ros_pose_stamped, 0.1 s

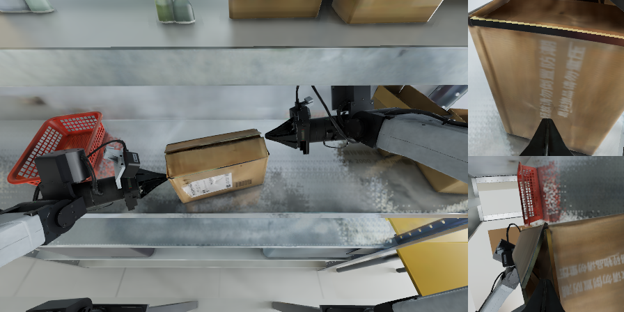R 378 -94 147, 15 95 -29, -6 -28 -96, 0. L 296 184 75, 46 -84 -30, -87 -49 5, 0. Camera 58 -4 465, 62 1 -78, 0 -100 -1
right_pose: {position: {x: 0.3779, y: -0.0940, z: 0.1469}, orientation: {x: -0.800, y: 0.070, z: -0.040, w: 0.594}}
right_gripper: {position: 0.0000}
left_pose: {position: {x: 0.2959, y: 0.1839, z: 0.0748}, orientation: {x: 0.702, y: -0.394, z: 0.503, w: 0.315}}
left_gripper: {position: 0.0000}

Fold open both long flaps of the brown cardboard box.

right_pose: {position: {x: 0.3780, y: -0.0915, z: 0.1485}, orientation: {x: -0.793, y: 0.063, z: -0.035, w: 0.605}}
left_pose: {position: {x: 0.2976, y: 0.1811, z: 0.0861}, orientation: {x: 0.687, y: -0.402, z: 0.515, w: 0.318}}
